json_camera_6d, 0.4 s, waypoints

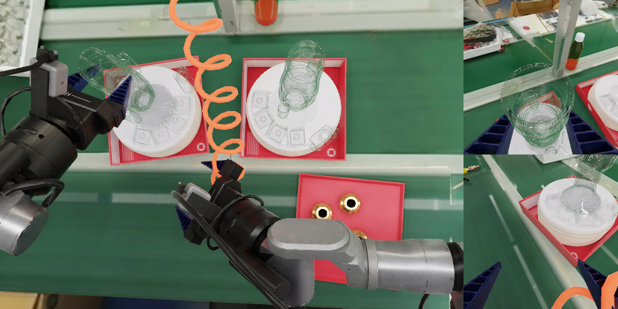R -82 66 743, -65 -33 68, 50 -87 5, 103. L -202 -135 611, 36 -75 55, 93 35 -14, 60. Camera 852, -10 -12 -99
{"right": {"position": [-0.082, 0.066, 0.743], "rotation": [-0.576, -0.372, -0.728, 0.497, -0.866, 0.049], "gripper": 0.103}, "left": {"position": [-0.202, -0.135, 0.611], "rotation": [0.090, -0.564, -0.821, 0.928, 0.348, -0.137], "gripper": 0.060}}

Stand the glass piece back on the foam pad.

{"right": {"position": [-0.082, 0.066, 0.743], "rotation": [-0.576, -0.372, -0.728, 0.498, -0.866, 0.049], "gripper": 0.103}, "left": {"position": [-0.201, -0.135, 0.613], "rotation": [0.091, -0.566, -0.819, 0.928, 0.347, -0.137], "gripper": 0.046}}
